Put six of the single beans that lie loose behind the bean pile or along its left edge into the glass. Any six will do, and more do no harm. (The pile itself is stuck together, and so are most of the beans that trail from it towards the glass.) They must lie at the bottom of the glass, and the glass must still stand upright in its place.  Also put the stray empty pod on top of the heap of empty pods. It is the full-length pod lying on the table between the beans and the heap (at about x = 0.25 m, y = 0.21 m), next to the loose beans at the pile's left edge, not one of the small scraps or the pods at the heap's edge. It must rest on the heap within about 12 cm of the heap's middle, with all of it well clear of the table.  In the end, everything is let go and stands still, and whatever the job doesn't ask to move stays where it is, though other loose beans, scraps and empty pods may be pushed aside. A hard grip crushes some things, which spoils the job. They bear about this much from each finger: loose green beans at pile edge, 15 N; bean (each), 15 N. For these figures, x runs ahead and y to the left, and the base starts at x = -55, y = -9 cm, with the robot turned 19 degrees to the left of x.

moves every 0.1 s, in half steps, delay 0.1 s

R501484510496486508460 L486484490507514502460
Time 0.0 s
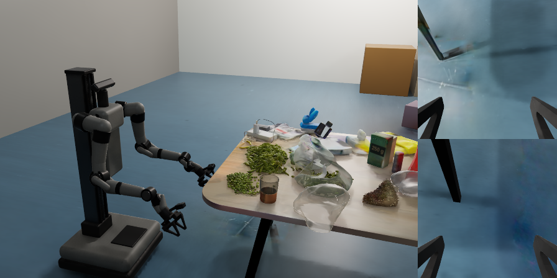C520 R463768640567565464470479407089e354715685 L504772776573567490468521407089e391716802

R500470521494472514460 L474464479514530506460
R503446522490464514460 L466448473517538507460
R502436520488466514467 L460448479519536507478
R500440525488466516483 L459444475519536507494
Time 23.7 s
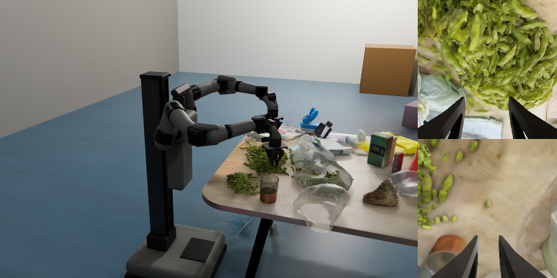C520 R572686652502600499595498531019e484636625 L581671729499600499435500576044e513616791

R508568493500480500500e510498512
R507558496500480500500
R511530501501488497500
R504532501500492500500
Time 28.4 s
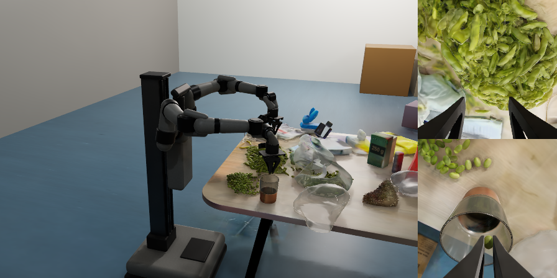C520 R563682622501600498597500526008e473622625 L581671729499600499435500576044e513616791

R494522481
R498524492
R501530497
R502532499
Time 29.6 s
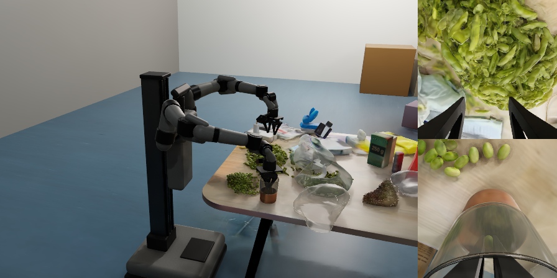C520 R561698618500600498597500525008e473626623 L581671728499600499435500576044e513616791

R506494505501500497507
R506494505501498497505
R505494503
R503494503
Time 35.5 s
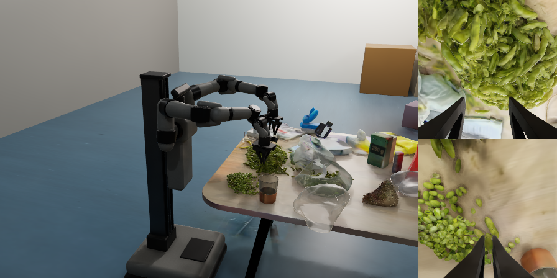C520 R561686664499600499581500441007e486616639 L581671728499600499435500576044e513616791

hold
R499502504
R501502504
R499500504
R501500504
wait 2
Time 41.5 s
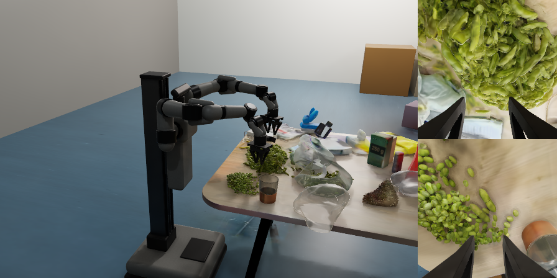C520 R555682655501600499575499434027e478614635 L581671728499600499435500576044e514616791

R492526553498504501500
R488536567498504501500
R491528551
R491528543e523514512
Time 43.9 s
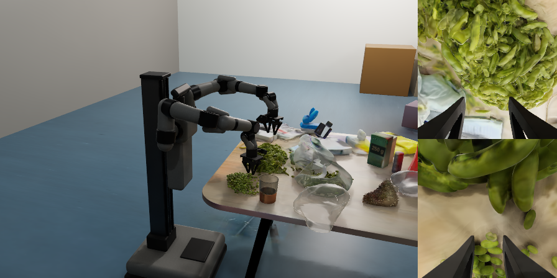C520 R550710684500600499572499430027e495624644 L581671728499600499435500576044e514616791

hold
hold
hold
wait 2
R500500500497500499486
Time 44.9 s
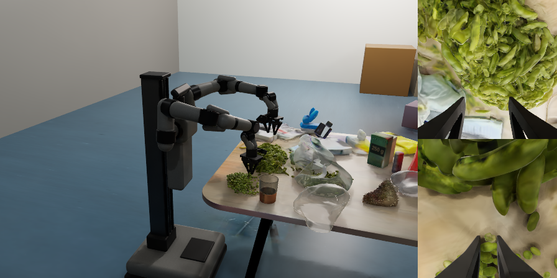C520 R549710685500600499572500430016e495623646 L581671728499600499435500576044e514616791

R504390473497470499500e450432495
R508390447497466499500e430420497
R514396431497466497500
R505440450497482499500
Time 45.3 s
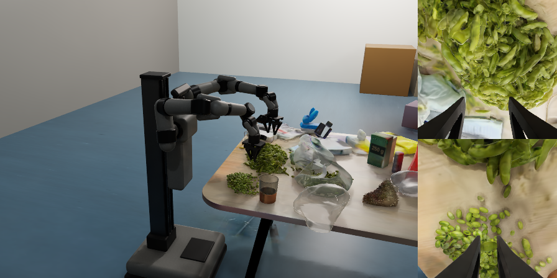C520 R551688679500600500585500447016e486610646 L581671728499600499435500576044e514616791

R500478481
R499502503
R499504503
R497504505
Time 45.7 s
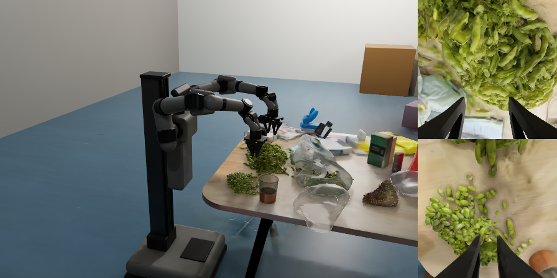C520 R552682674501600498587498450016e479605645 L581671728499600499435500576044e514616791

R497504503
R499504503
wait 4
R503498472
R509496443
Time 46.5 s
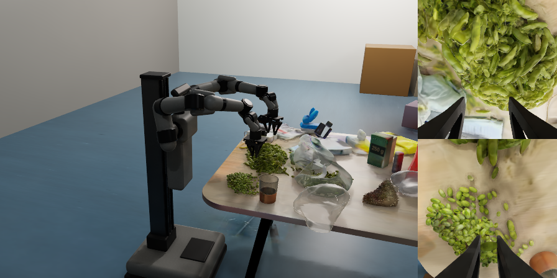C520 R552683674501600499588499452016e479605645 L581671728499600499435500576044e514616791

R512492427
R517484421499506496500
R515482424
R516482419
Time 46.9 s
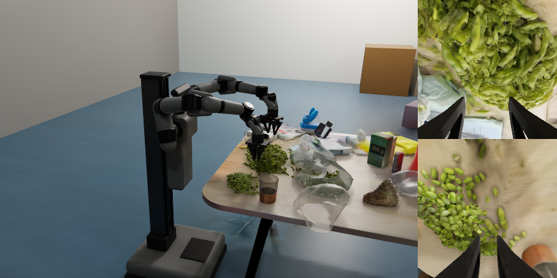C520 R553683663500600499588500453016e476605642 L581671728499600499435500576044e514616791

R511484438
R510486438
R513486431
R515482415
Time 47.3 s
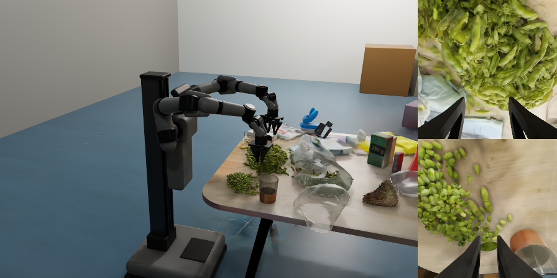C520 R556680651500600499588499453016e474605640 L581671728499600499435500576044e514616791

R509488436
R506496441
R510496432
R511496417
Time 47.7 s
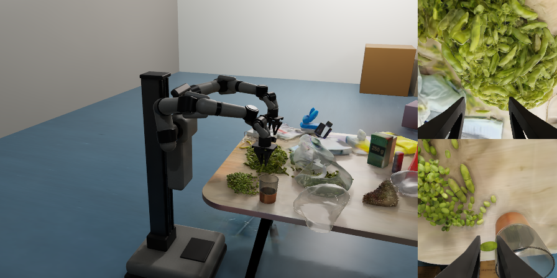C520 R559678639501600499588499453016e473606639 L581671728499600499435500576044e514616791

R506496435
R508514445
R511528442
R509534436e511534475
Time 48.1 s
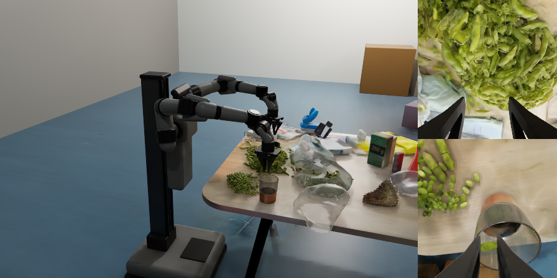C520 R560681626501600498588499452016e473609636 L581671728499600499435500576044e514616791

R504518461e505522482
R499524484
R499530492
R499534492
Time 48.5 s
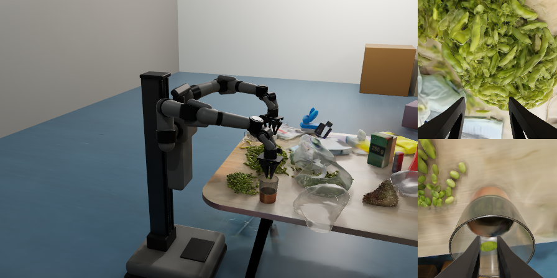C520 R562686621501600499588498452016e475614633 L581671728499600499435500576044e514616791

R497532490
R500522494
R501516496
R501514496
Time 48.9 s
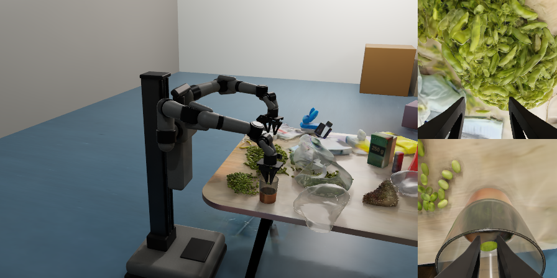C520 R562691619501600498587499451016e476616632 L581671728499600499435500576044e514616791

R499516496
R498514494
R499514496
R501510496
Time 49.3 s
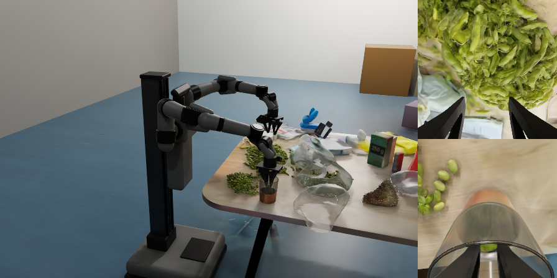C520 R561694619501600498587498451016e477617632 L581671728499600499435500576044e514616791

R501504496500500500506
R501500496500500500506
R501498496499502498504
hold
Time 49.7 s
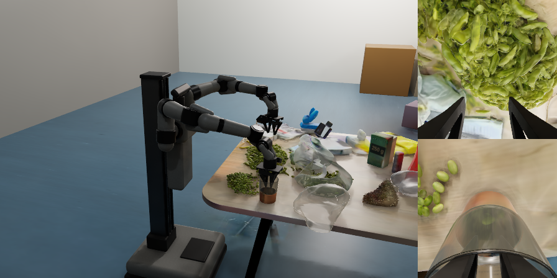C520 R561695619501600499587499451020e477618632 L581671728499600499435500576044e514616791

R500498494
hold
hold
hold
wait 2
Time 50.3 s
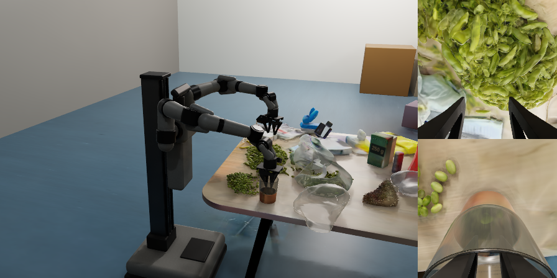C520 R562695619501600498587498451020e477617632 L581671728499600499435500576044e514616791

R499460503500498500500
R499422504
R501402529500492500500
R503404554499486498500
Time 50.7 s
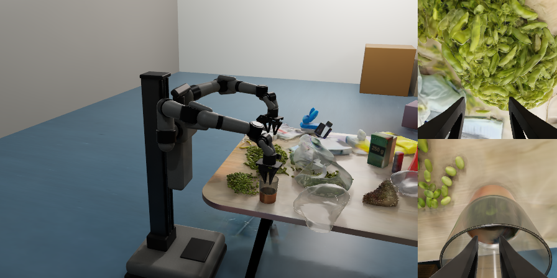C520 R560688620499600498587500452020e475615633 L581671728499600499435500576044e514616791

R498450572499486498500
R497490575502490499500
R495510575503492501500
R496510545
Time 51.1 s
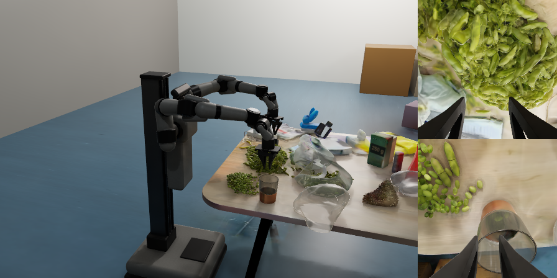C520 R561679633501600498591498458020e473609636 L581671728499600499435500576044e514616791

R496518547500492500500
R497524556499492498500
R493534569501490502500
R496524552501494502500
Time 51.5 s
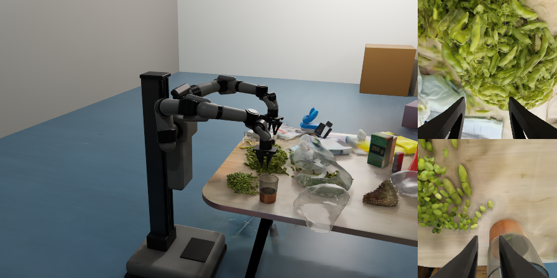C520 R560683643502600498593498463020e474609637 L581671728499600499435500576044e514616791

R496526547502494499500e513514496
R496536552500494500500e517518495
R492550561501492504500
R498530540500494500500
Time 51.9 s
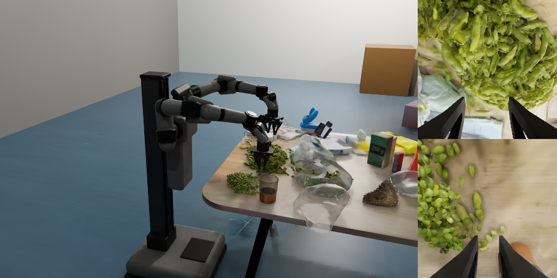C520 R558690653501600498594499466020e477611637 L581671728499600499435500576044e514616791

R498532545502492499500
R497542549500492500500
R495548556501492504500
R495536550503492503500
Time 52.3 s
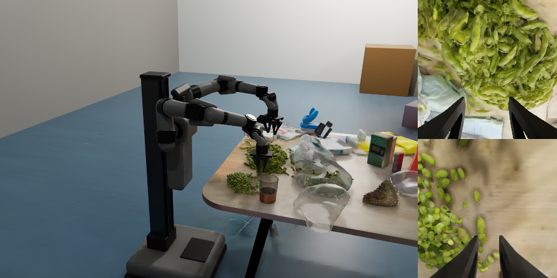C520 R559696661502600497596497471020e481614637 L581671728499600499435500576044e514616791

R497534524
R497534509
R497534505
R498530507501498502500
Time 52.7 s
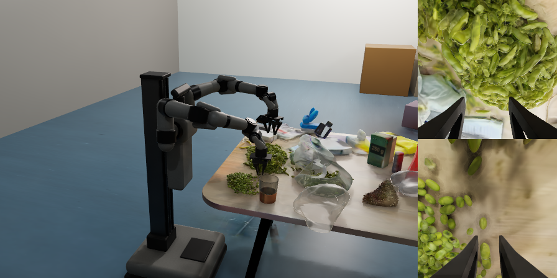C520 R559703666502600498596498473020e484617638 L581671728499600499435500576044e514616791

R498524507
R497518505
R499518503
R499518503
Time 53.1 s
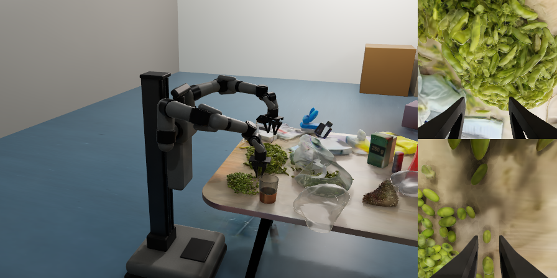C520 R558707667501600499597498474020e486620638 L581671728499600499435500576044e514616791

R499518504
R501516502
R500510500
R499504498
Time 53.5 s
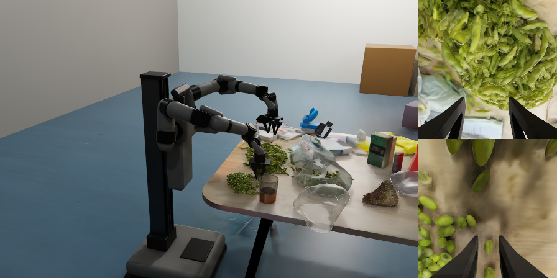C520 R558710668501600499597499475020e487621637 L581671728499600499435500576044e514616791

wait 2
R503502497
R503502495
R501502497500498500487
R500502500500498500487
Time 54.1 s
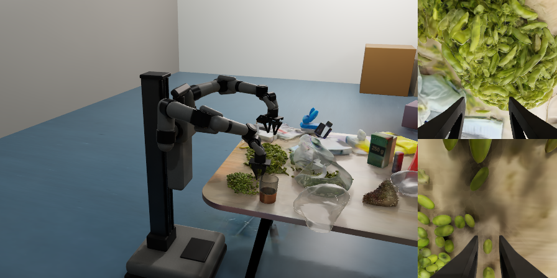C520 R558710667501600499597499474016e487621637 L581671728499600499435500576044e514616791

hold
hold
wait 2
R500476500
R500450500
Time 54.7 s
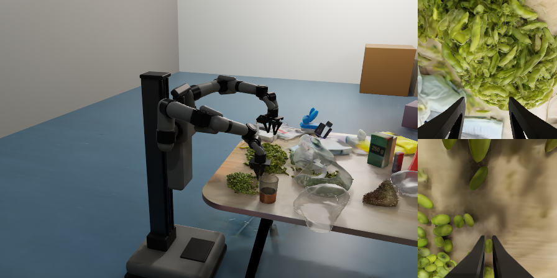C520 R558710667501600499597499475007e486620637 L581671728499600499435500576044e514616791

R503412489500484500500
R505386475501468497500
R509382449498464494500
R508390432499466496500
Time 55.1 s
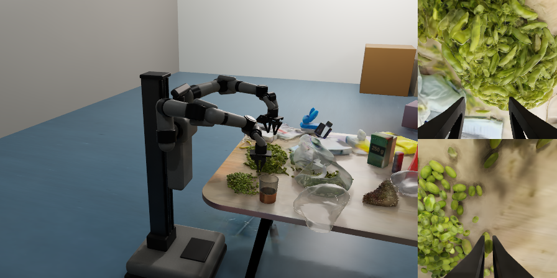C520 R558694664500600499600500491007e480613637 L581671728499600499435500576044e514616791

R504436455499482498500
R505476477
R502496499
R500498506
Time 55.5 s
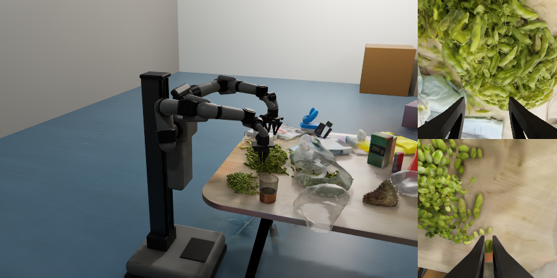C520 R559682656502600499600498501007e473609636 L581671728499600499435500576044e514616791

R500498506
R500498506
R499498504
hold
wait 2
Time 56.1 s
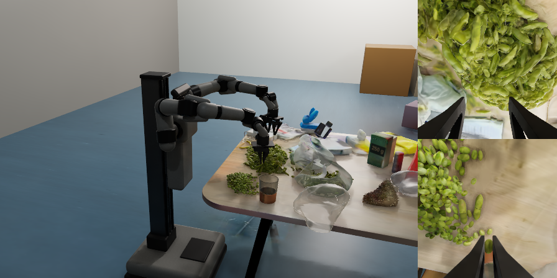C520 R559683656502600499600498502007e473609636 L581671728499600499435500576044e514616791

hold
R503490472500494500500
R505480444500490500500
R504480436500496500500
R506482427500498500500
R505488429500492500500
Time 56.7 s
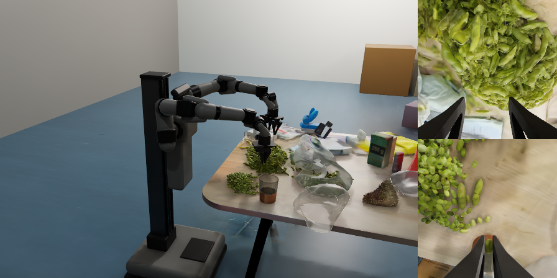C520 R559680649501600499600499509007e471610634 L581671728499600499435500576044e514616791

R506488420500492500500
R501494443
R501502445498498501500
R503508438498492501500
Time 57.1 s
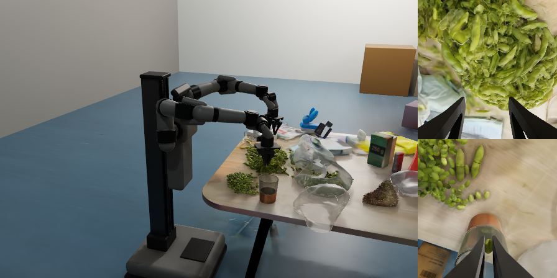C520 R560678637501600499599499514007e470612632 L581671728499600499435500576044e514616791

R505510418500492500500
R501530426501492502500
R498546435501494502500
R498552448501492502500
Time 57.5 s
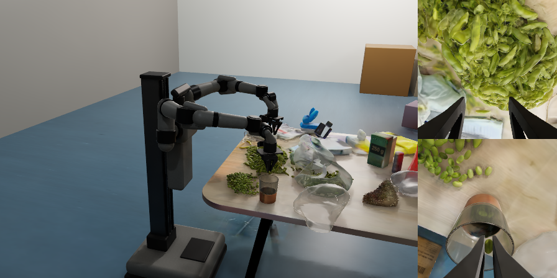C520 R562681625501600499598499522007e472615629 L581671728499600499435500576044e514616791

R500530468
R502526487
R503530495
R501532497
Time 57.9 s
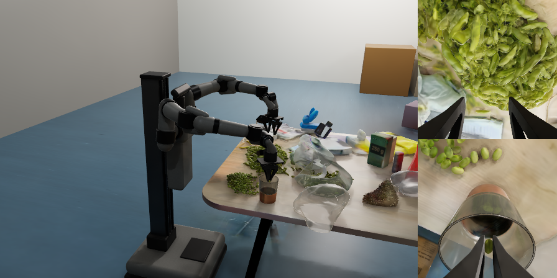C520 R562688619501600499597499524007e474619628 L581671728499600499435500576044e514616791

R499532498
R499528498
R499522498
R499520498
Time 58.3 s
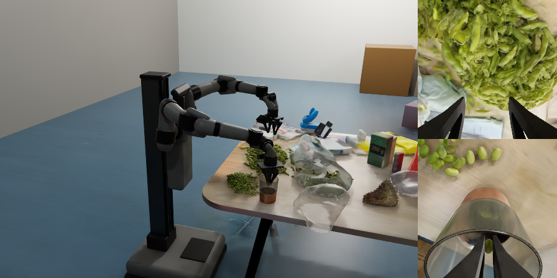C520 R562692619501600500597499524007e474621627 L581671728499600499435500576044e514616791

R499518496498500501500
R499520496
R501518497
R499514498500500500506
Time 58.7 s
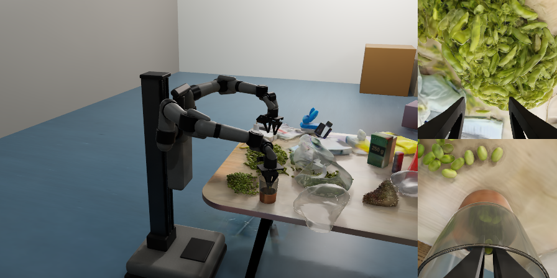C520 R562695619501600499597499525007e475622627 L581671728499600499435500576044e514616791

R499508496500500500506
R498504494500500500505
R500504494
R498504494
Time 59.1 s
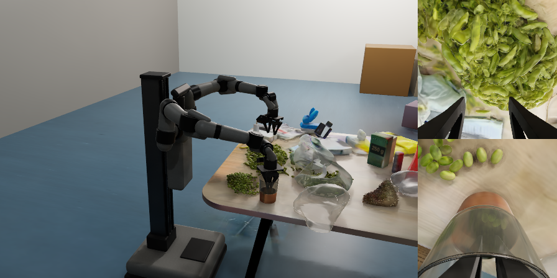C520 R562696619501600500597499525012e475623627 L581671728499600499435500576044e514616791

R499504496
hold
hold
hold
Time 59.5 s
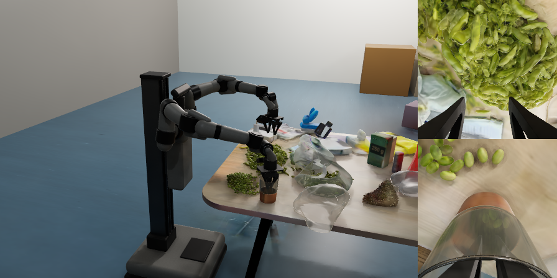C520 R562697619501600499597499525012e475623627 L581671728499600499435500576044e514616791

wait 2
R499474498
R500450500
R498428507500486500513
R502408514499472498513
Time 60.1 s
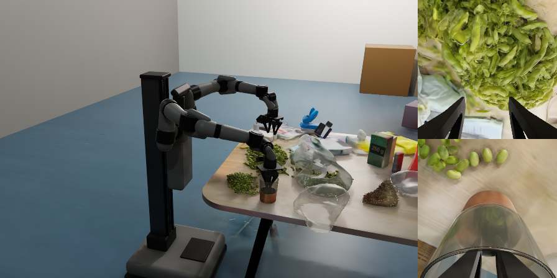C520 R561693620499600499596501529015e475622627 L581671728499600499435500576044e514616791

R498418528499466498507
R495436544499466498500
R493464563500466500500
R492480574502464499500
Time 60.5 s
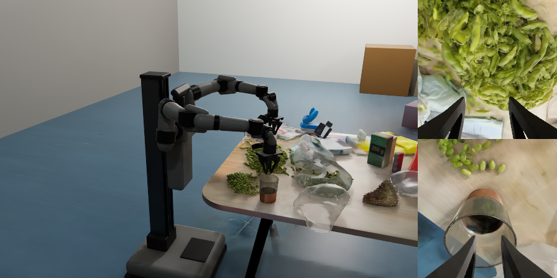C520 R561680625501600498587500550024e474618628 L581671728499600499435500576044e514616791

R494490552502476499500
R495502550500478500500
R495510564500470500500e511490515
R498508559500474500500e512490517
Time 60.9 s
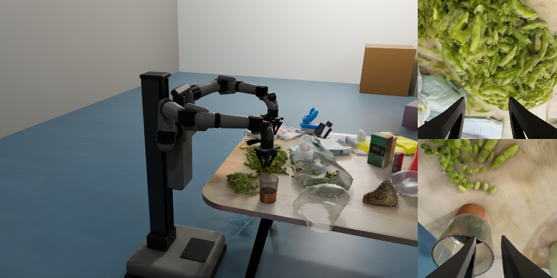C520 R560678634501600499578500563024e473617629 L581671728499600499435500576044e514616791

R499514555500474500500
R496520560500468500500
R496516547500476500500
R496524554500474500500
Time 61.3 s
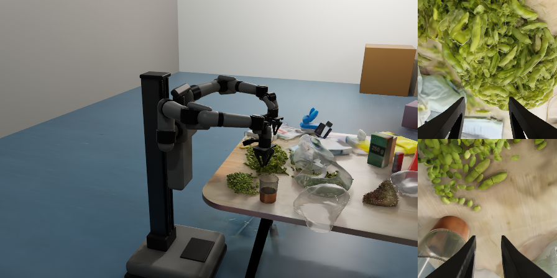C520 R559682647501600500562499579024e476616631 L581671728499600499435500576044e514616791

R495532556500468500500
R495526550500474500500
R494530552500474500500
R494534554500470500500
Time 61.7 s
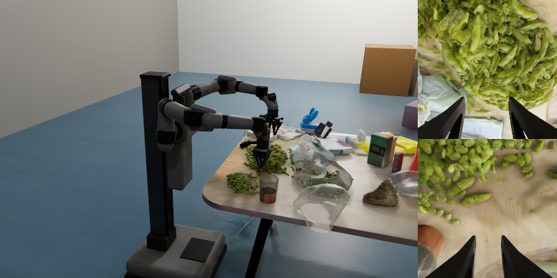C520 R559687656502600500546499589024e480618632 L581671728499600499435500576044e514616791

R494530548501476502500
R493534551501474502500
R494538554500468500500
R494532548503476501500
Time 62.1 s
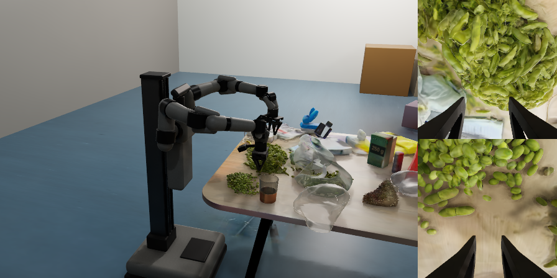C520 R558695665501600499529501596024e484621633 L581671728499600499435500576044e514616791

R495530544503476501500
R500530534499474498500
R497532530500478500500
R495530525503488501500
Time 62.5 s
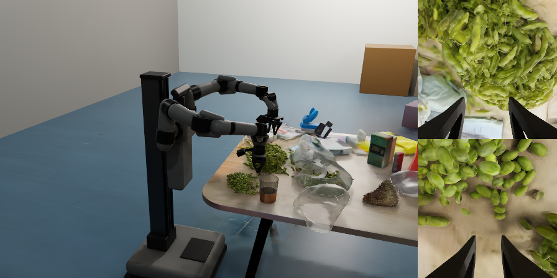C520 R557702672501600499512501599024e488626634 L581671728499600499435500576044e514616791

R500524513
R501520504
R502516506
R502514508
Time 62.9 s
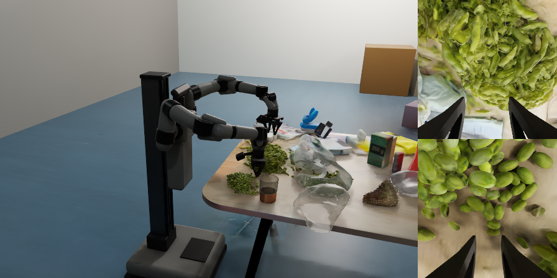C520 R556707673500600500508500600024e490630634 L581671728499600499435500576044e514616791

R502514508
R502512508
R502512506
R502510506
